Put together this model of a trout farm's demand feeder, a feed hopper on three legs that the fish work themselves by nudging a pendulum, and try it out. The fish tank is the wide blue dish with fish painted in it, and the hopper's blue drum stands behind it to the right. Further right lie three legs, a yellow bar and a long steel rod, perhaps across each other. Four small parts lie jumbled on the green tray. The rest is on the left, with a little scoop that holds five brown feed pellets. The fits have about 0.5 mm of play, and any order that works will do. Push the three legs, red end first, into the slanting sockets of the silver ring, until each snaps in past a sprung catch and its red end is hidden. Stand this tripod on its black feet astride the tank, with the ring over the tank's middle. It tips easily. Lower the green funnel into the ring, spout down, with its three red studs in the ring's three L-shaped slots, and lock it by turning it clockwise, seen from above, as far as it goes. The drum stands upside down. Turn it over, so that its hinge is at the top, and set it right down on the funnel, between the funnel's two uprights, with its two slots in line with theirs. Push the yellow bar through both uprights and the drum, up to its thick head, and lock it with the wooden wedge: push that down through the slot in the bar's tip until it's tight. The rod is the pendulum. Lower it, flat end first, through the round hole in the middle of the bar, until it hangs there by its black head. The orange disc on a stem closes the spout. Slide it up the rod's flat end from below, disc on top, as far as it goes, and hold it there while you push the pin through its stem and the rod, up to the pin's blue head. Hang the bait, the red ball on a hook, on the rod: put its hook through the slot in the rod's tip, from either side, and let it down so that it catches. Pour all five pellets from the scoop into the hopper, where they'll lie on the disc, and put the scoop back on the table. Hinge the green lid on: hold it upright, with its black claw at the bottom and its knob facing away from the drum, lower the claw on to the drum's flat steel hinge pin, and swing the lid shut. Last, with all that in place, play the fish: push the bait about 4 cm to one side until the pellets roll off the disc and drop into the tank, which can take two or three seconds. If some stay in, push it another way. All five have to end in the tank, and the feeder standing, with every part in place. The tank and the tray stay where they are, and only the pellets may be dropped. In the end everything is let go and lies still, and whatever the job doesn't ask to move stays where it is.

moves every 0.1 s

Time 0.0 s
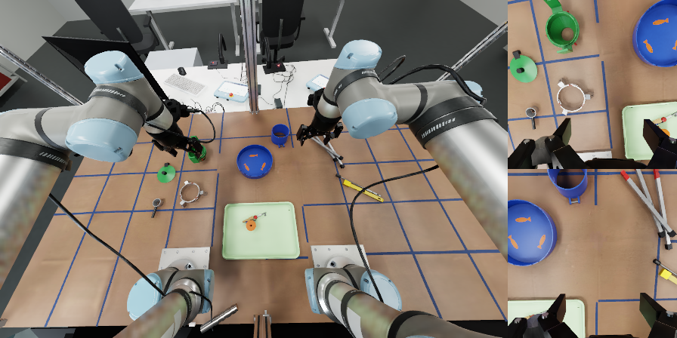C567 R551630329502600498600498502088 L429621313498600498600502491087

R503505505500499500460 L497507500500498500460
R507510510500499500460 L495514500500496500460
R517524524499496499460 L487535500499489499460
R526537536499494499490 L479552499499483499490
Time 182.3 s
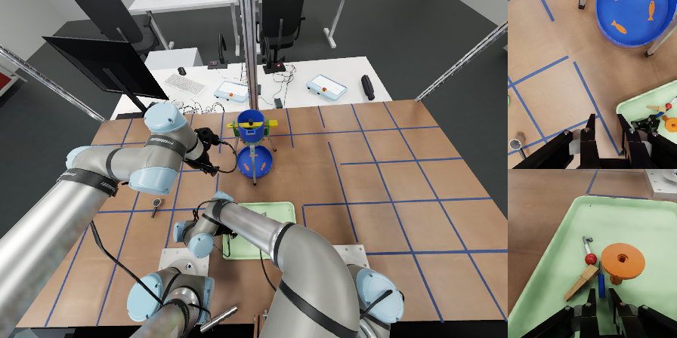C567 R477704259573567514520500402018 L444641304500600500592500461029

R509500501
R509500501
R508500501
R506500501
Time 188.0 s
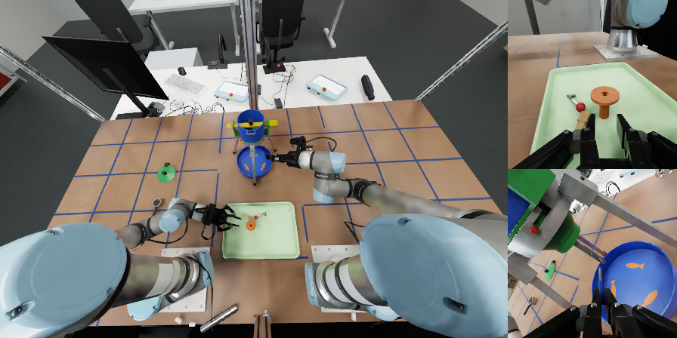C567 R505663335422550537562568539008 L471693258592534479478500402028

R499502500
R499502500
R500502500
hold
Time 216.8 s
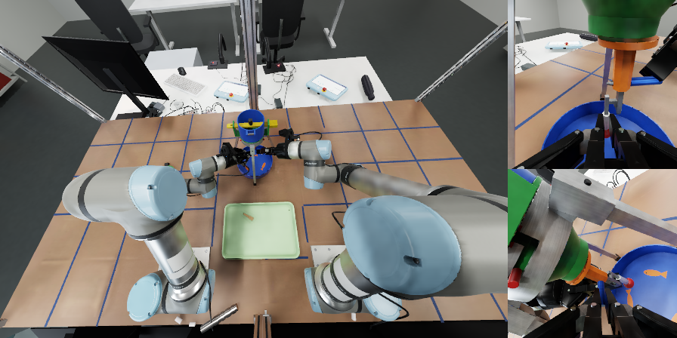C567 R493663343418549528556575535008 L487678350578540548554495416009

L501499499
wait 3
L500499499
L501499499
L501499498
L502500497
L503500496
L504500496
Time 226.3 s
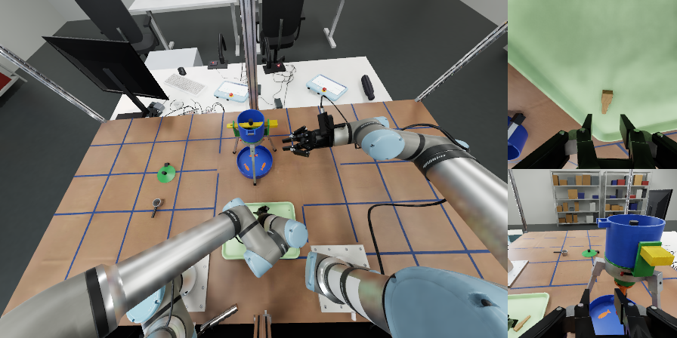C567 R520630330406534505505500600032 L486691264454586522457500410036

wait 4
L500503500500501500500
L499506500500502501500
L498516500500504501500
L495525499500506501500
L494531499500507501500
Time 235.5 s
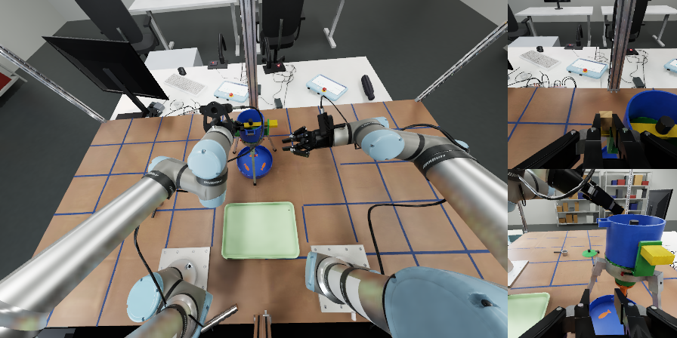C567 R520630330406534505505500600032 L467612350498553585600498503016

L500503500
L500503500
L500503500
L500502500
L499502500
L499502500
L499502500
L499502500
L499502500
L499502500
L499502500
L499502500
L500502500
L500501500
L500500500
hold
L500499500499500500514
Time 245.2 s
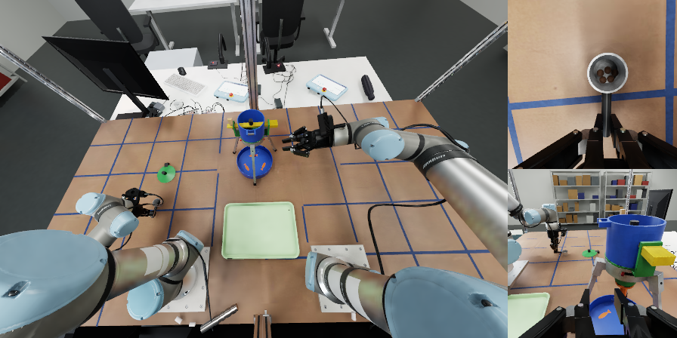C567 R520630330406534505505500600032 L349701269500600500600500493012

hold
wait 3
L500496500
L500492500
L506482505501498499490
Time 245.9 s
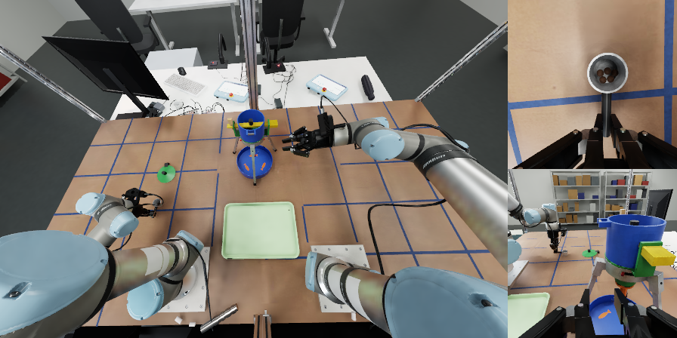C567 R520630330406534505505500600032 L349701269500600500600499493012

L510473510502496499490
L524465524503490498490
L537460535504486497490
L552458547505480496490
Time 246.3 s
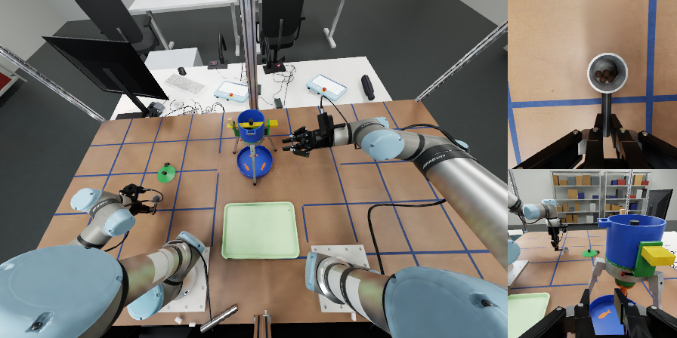C567 R520630330406534505505500600032 L354694273502600502600498500012

L563456556506476495490
L571454561507472494490
L575452563507470493490
L577448562507469492490
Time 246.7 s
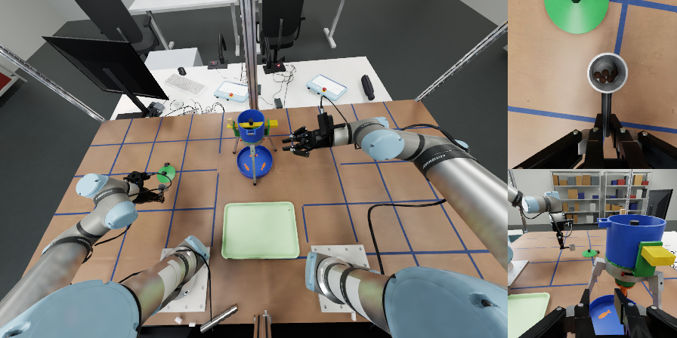C567 R520630330406534505505500600032 L370683288506600508597493522012

L578445561507469491490
L578441558506468490490
L578439556506468489490
L578435553506468489490
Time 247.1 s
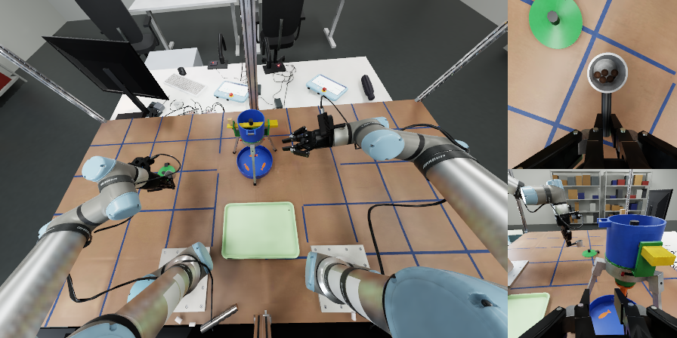C567 R520630330406534505505500600032 L388670302510598515587484546012

L577433551505468488490
L576430549505467487490
L576428547505467486490
L575426545504467485490
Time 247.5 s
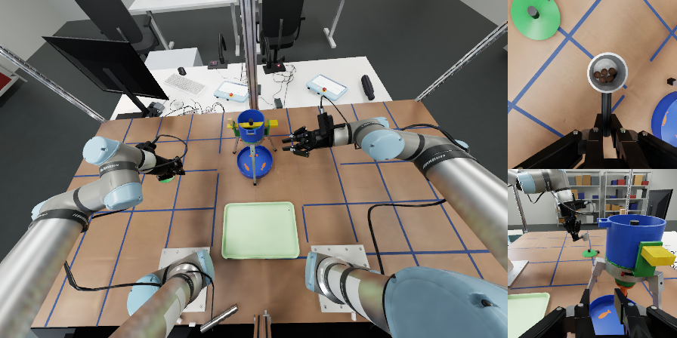C567 R520630330406534505505500600032 L406654314515596523569473567012

L575424543504467485490
L575423540503467484490
L574422538503466483490
L574421536502466481490
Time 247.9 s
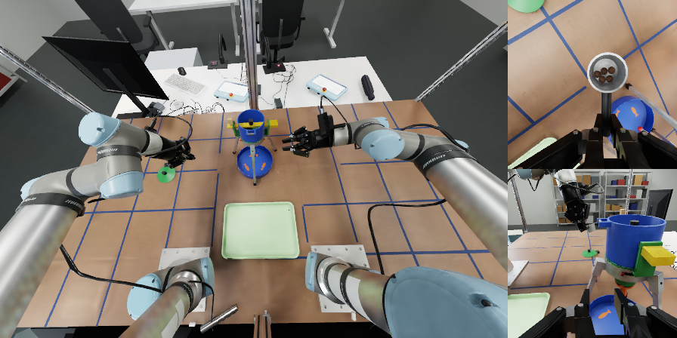C567 R520630330406534505505500600032 L424636325520593531544464582012

L574420535502466480490
L575420534502465479490
L575420533501465478490
L576421533500464476490
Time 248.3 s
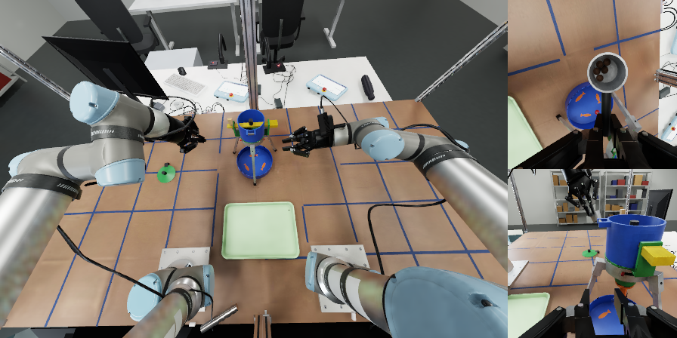C567 R520630330406534505505500600032 L442617333525589539512457590012

L577422533500463474490
L580425533499462472490
L582427534499461470490
L585434536498460467490
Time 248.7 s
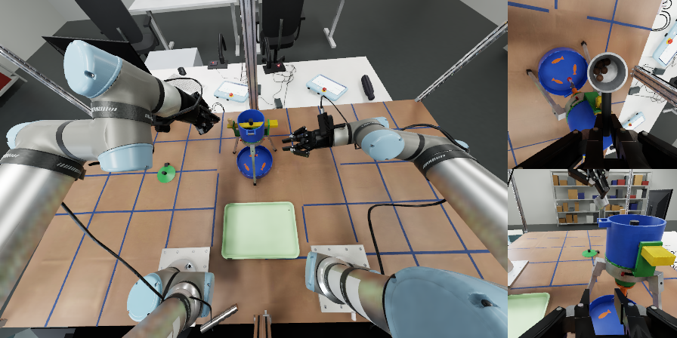C567 R520630330406534505505500600032 L458601340530583546479459589012

L587441538497459464490
L589455541496459461490
L590467543495459459490
L581481541495464462490
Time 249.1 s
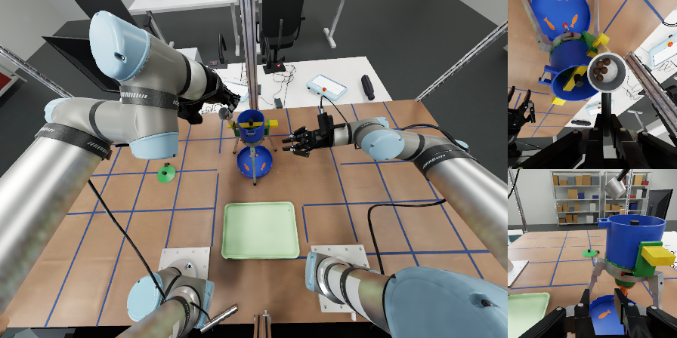C567 R520630330406534505505500600032 L481587351537573557436476573012

L572492538495468465490
L554499529496477473490
L538502521497484481490
L523502513498491488490
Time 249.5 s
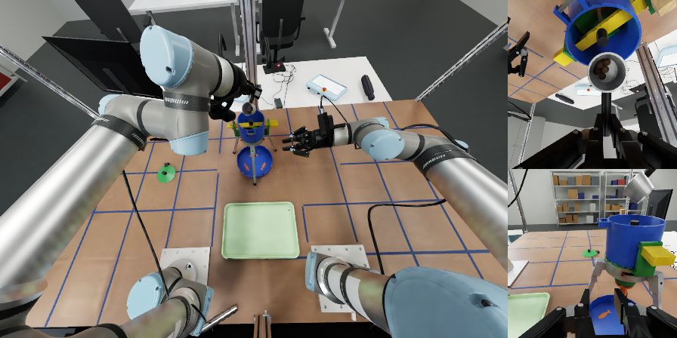C567 R520630330406534505505500600032 L495587359541566563418496557012

L512501507499495494490
L506500504500497497490
L503499502
L501498502
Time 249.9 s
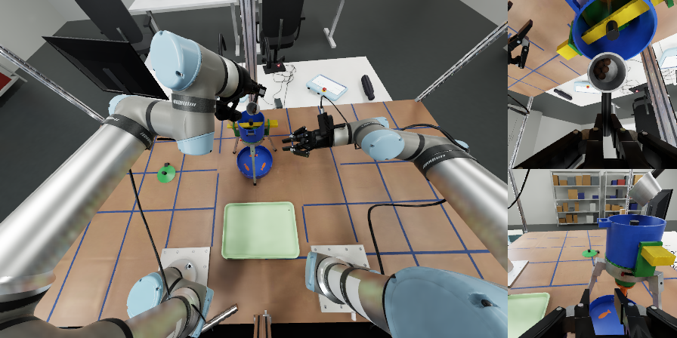C567 R520630330406534505505500600032 L498587360541565564416500554012

L501498501
L500499501
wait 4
L499501499502501499490
L498502498504501497490
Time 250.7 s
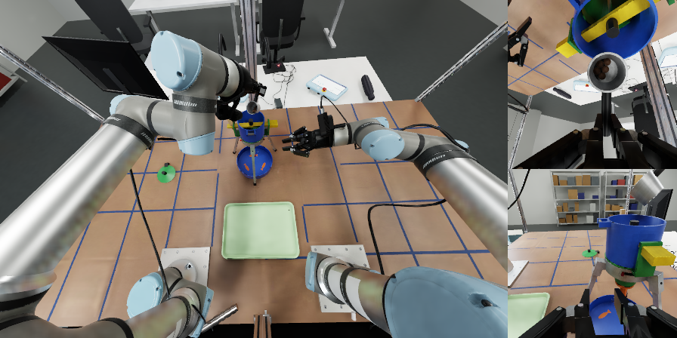C567 R520630330406534505505500600032 L498587361541564565416500554012

L496504494509501494490
L494505490514500490490
L492505486520500487490
L490506482524500484490
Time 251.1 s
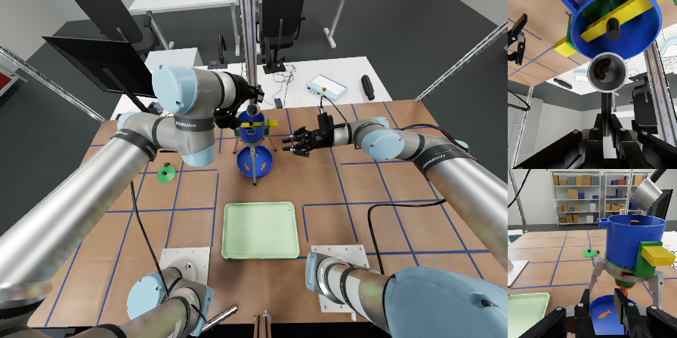C567 R520630330406534505505500600032 L497588359546554571416500554012

L489504480526500482490
L487502478527500482490
L487500478526500482490
L487499479525500483490
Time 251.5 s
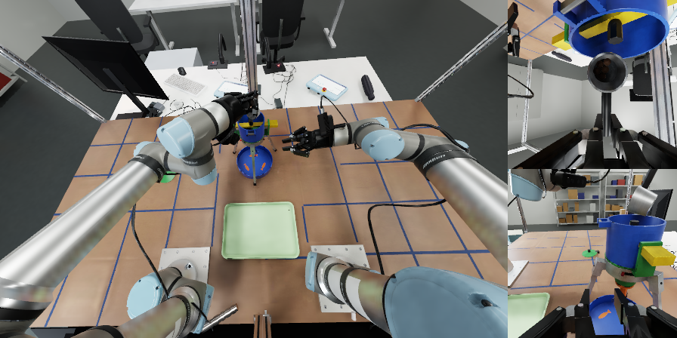C567 R520630330406534505505500600032 L494589355552529580416500554012

L488499481523500485490
L489499482521500486490
L490499483520500487490
L490499484519500487490
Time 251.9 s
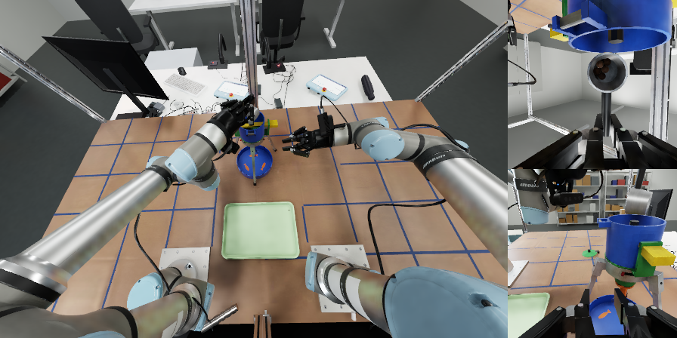C567 R520630330406534505505500600032 L492588350554507584416500554012

L490500484518500487490
L490500485518500488490
L490501485518500487490
L490501485519500487490
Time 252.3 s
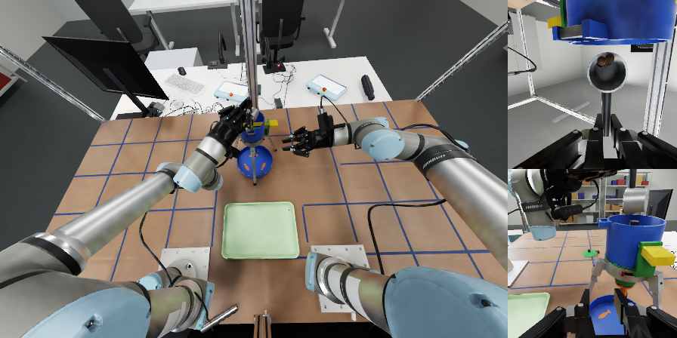C567 R520630330406534505505500600032 L490588347554491584416500554012

L490502485518500488490
L491502486517500489490
L492503489514500491490
L493503492511500493490
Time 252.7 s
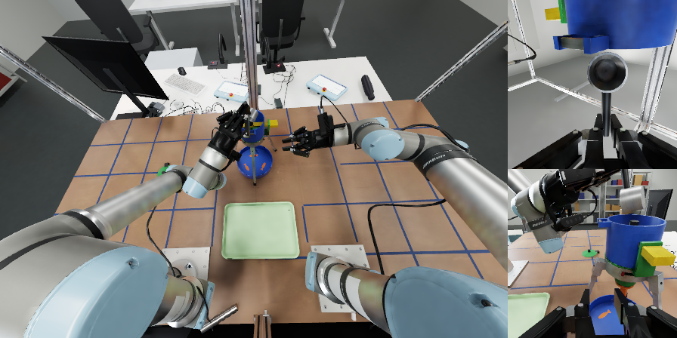C567 R520630330406534505505500600032 L487588343552472581416500554012

L495502495507500495490
L497501498504500497490
hold
hold
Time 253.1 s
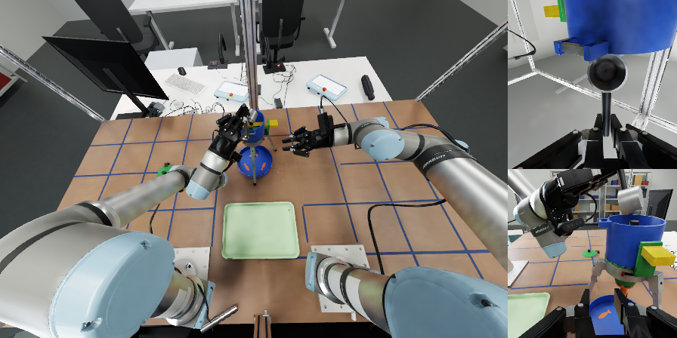C567 R520630330406534505505500600032 L486588342551466579416500554012

hold
hold
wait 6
L498496500
L497492501500500501490
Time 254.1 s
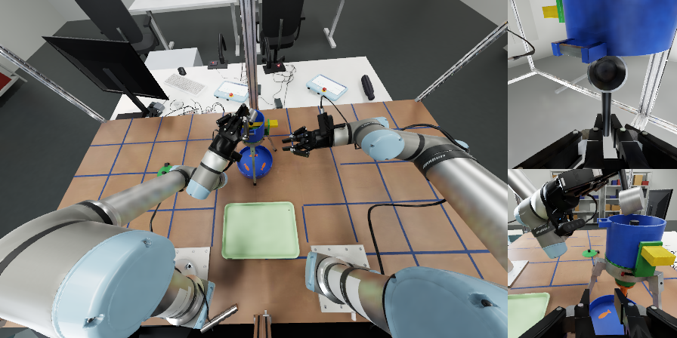C567 R520630330406534505505500600032 L486589343551466579416500554012

L484484507500497507490
L471478513499496513490
L448480523499492525490
L428484529498490535490
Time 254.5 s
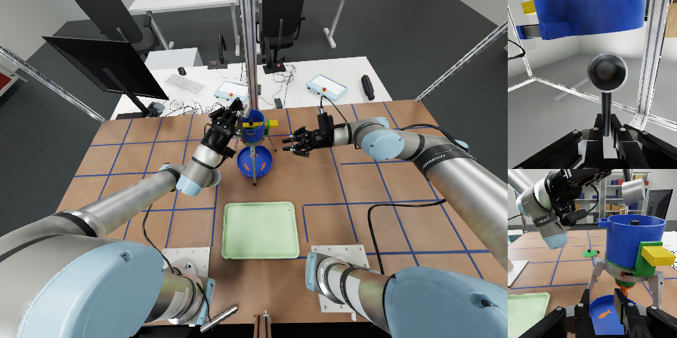C567 R520630330406534505505500600032 L482585345551470581415495552012

L412502529497489547490
L402517526496489555490
L399539515496492561490
L400555505495496564490
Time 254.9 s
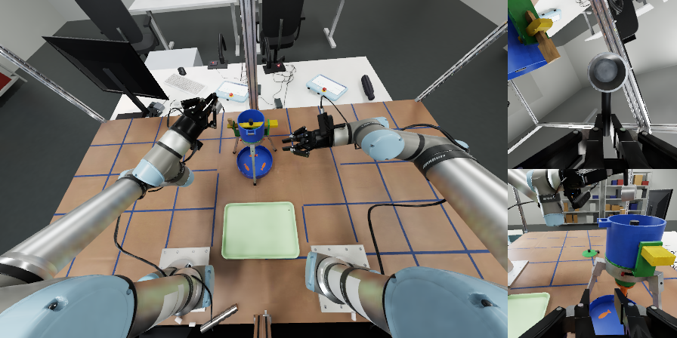C567 R520630330406534505505500600032 L457587353549498587421457544012

L405569492495501565490
L410579482494505565490
L414586471493510563490
L416592463492514563490
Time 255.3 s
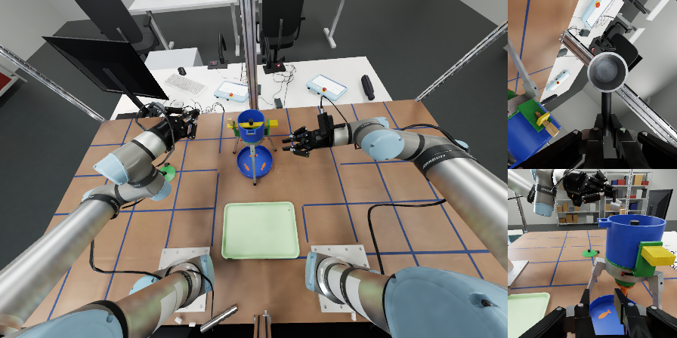C567 R520630330406534505505500600032 L438601352545523587447429546012

L417596455491519562490
L417600448490523562490
L417601440489527561490
L416603434487531560490
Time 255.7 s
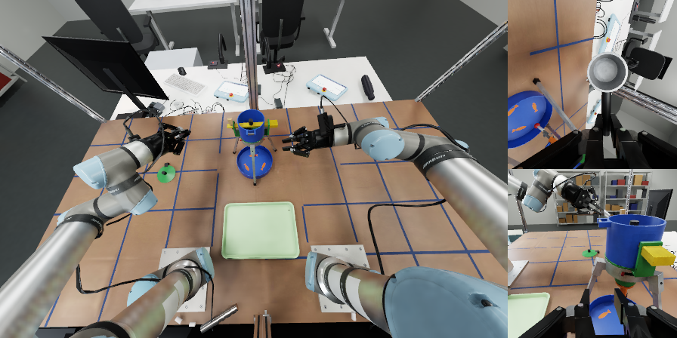C567 R520630330406534505505500600032 L419622343537550578492418556012

L416603427486535558490
L415603421484538556490
L415600415482541553490
L415598411481543551490
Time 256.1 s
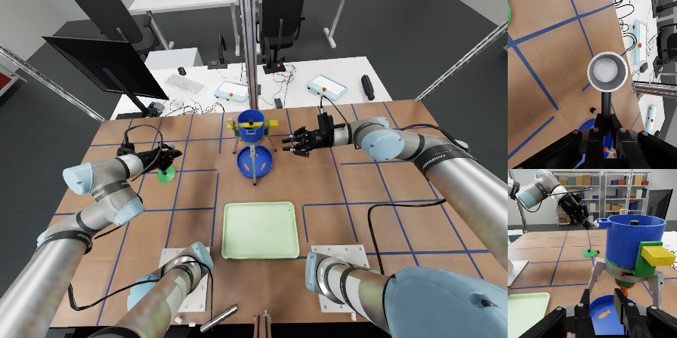C567 R520630330406534505505500600032 L404640331530569566531427561012

L415593408480546547490
L416589406479547543490
L417582405478548538490
L419576406477547534490
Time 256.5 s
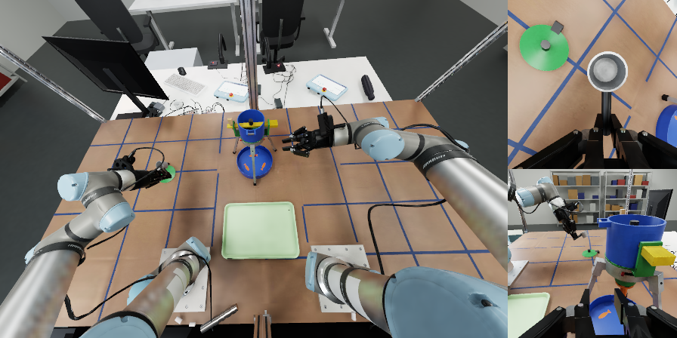C567 R520630330406534505505500600032 L385661311519587545573456552012

L421568407476546529490
L424563409476545525490
L427557413477543520490
L430554416477541517490
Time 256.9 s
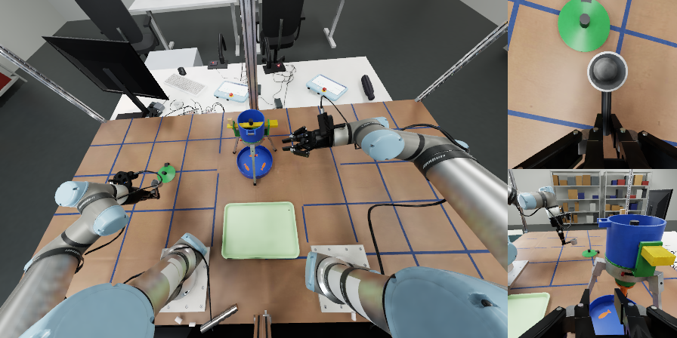C567 R520630330406534505505500600032 L363679286508598519597488521012

L441552429480534513490
L451552441483528510490
L467549459488519506490
L480547474493512504490
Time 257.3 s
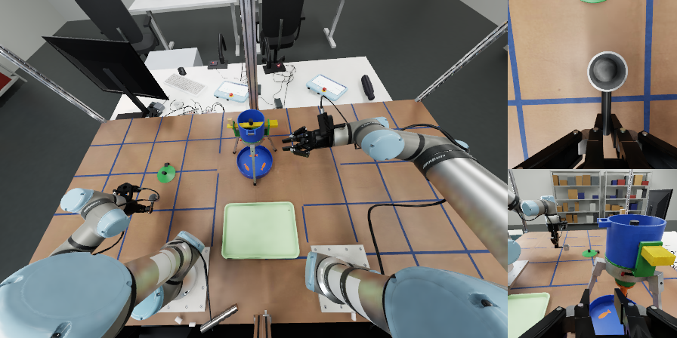C567 R520630330406534505505500600032 L352690272502600504600498499012

L489539485496507502490
L495531492498504501490
L498522496
L500515498
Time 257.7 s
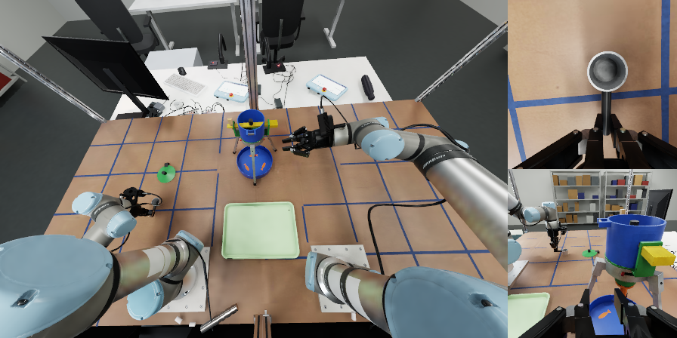C567 R520630330406534505505500600032 L349699269500600500600500494012

L500509499
L500505499
L500503500
hold
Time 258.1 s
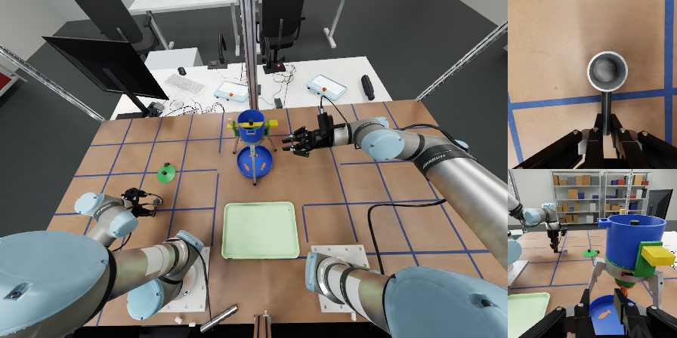C567 R520630330406534505505500600032 L349701269500600500600500493012

L501501500500500500518
L501501500500500500518
L501500500500500500518
L501500500500500500518
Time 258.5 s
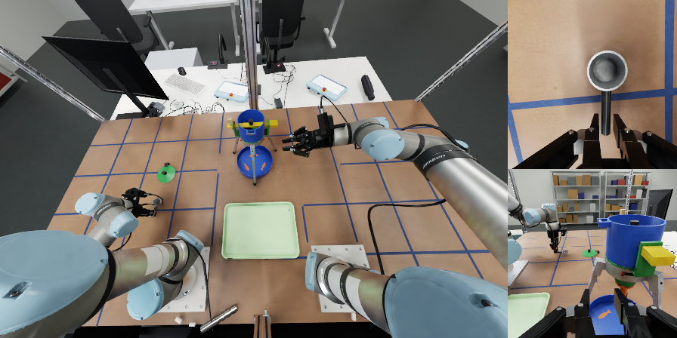C567 R520630330406534505505500600032 L349701269500600500600500493025

L500500500500500500509
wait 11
L500496500
L500492500
L500481504501498500500
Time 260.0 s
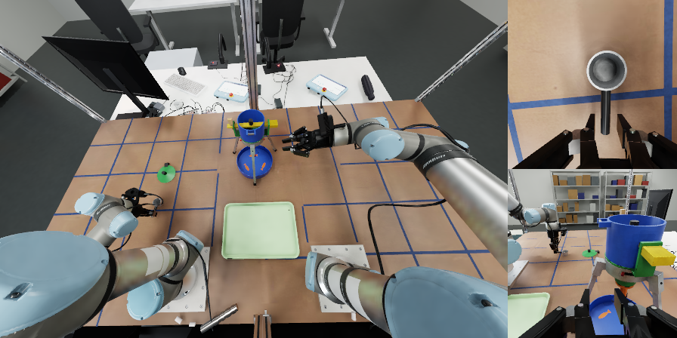C567 R520630330406534505505500600032 L349701269500600500600500493029

L500471509501496500500
L499463527502488501510
L499459545504481501510
L499463570505468501510
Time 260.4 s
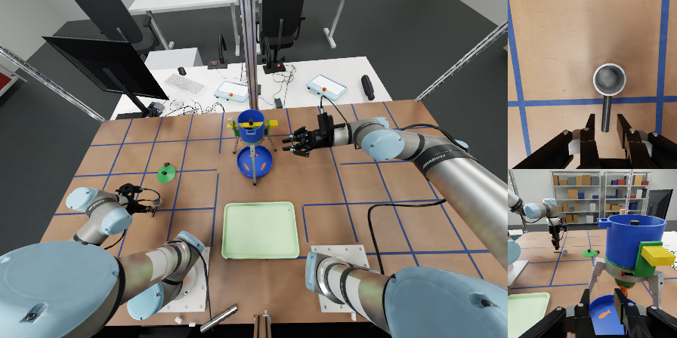C567 R520630330406534505505500600032 L348693274500600501600500502034

L499469590507458500510
L500480606507449499500
L501489616506443497500
L502499618505442496500
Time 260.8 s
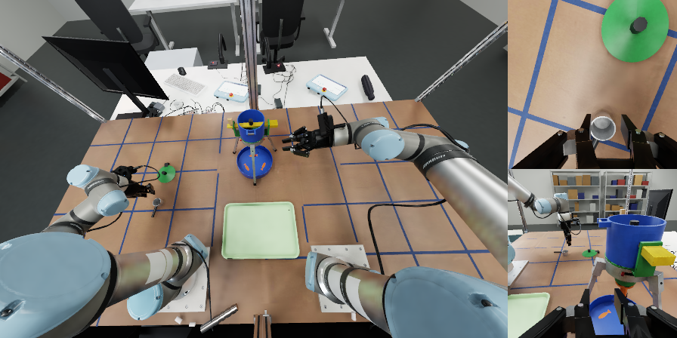C567 R520630330406534505505500600032 L347687297498600506591499541039

L503505618504442496500
L504509603503450496500
L504510588502458496500
L504509562502471497500
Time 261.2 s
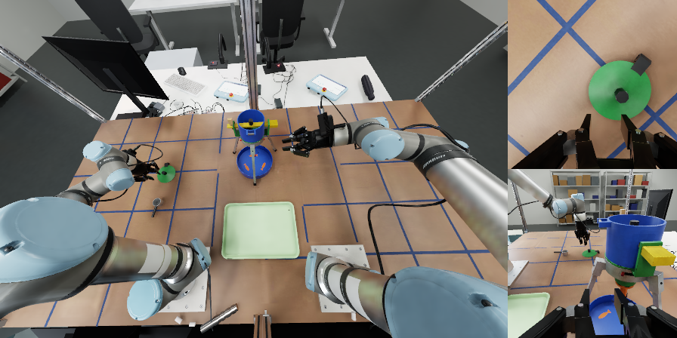C567 R520630330406534505505500600032 L347688323498600508566495575039

L503506541501481498500
L503504523501489499500
L502503512500495499500
L502502506
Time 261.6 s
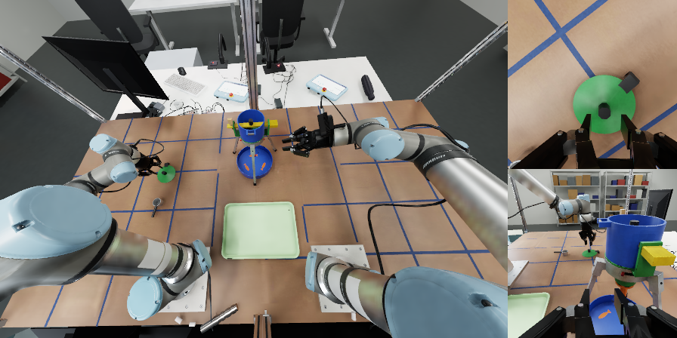C567 R520630330406534505505500600032 L347689330498600509556494583039

L501501503
L502501502
hold
hold
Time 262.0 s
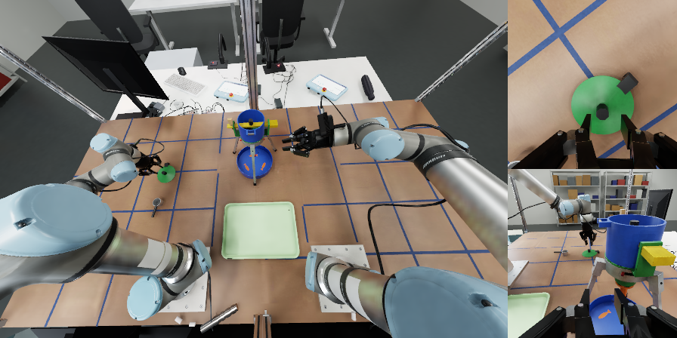C567 R520630330406534505505500600032 L348689331499600509556494583039

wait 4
L499503499
L499507499
L499516499
L499524498
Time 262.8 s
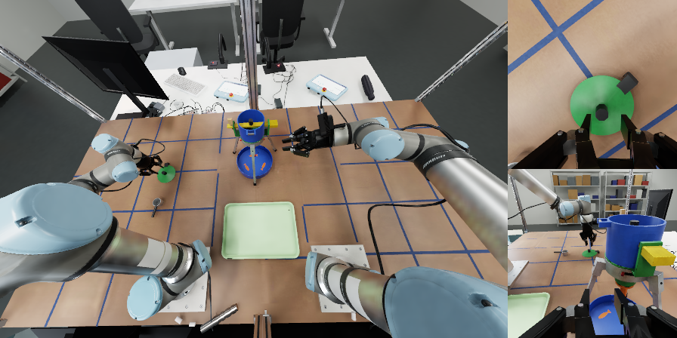C567 R520630330406534505505500600032 L348690331499600509556494583039

L499529499500501500500
L499531499
L499527499
L499521499
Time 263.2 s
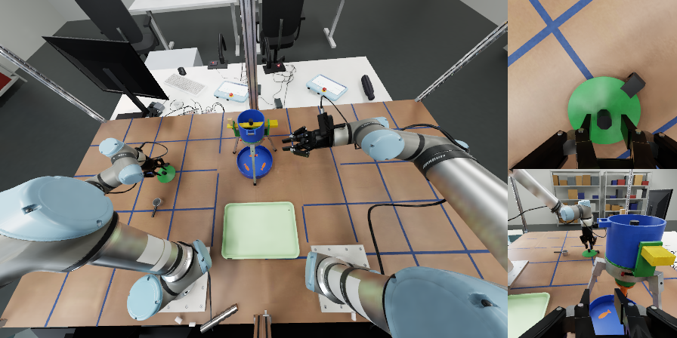C567 R520630330406534505505500600032 L348697331499600509557494582039

L499515499
L500509500
L500506500500500500460
L500503500500500500460
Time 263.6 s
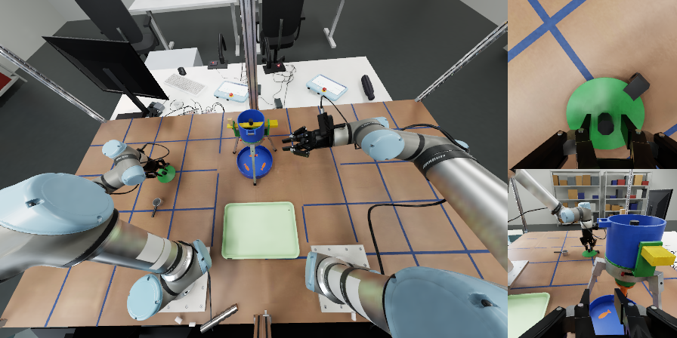C567 R520630330406534505505500600032 L348700331499600509557494582039

L500502499500500500460
hold
L500501499500500500475
L500501499500500500479
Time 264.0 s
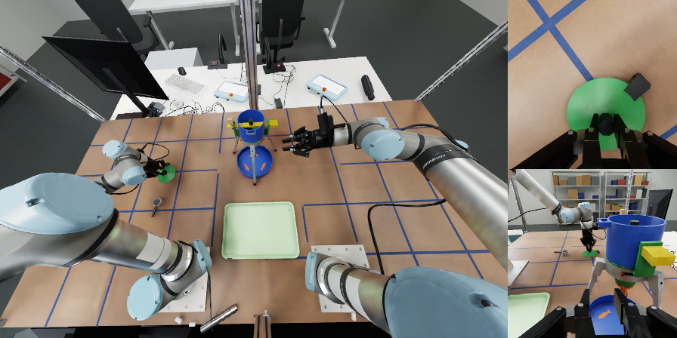C567 R520630330406534505505500600032 L348700331499600509557493582020

L500501499500500500479
L500501499500500500479
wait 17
L500497499
L500493499
L504479500500503503490
L508466502501505507490
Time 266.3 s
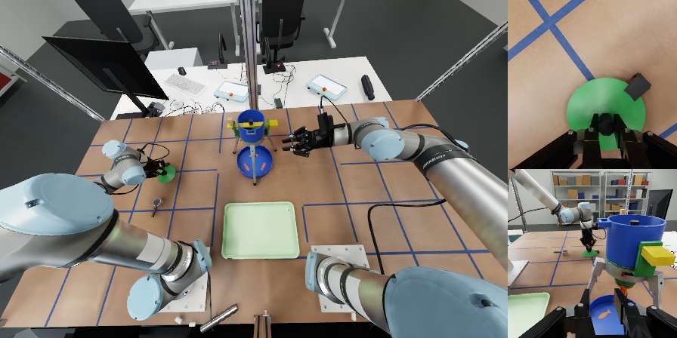C567 R520630330406534505505500600032 L348700331499600509557494582020

L518446508502512516490
L528432512503518524490
L541420515503526532490
L550411517503532538490
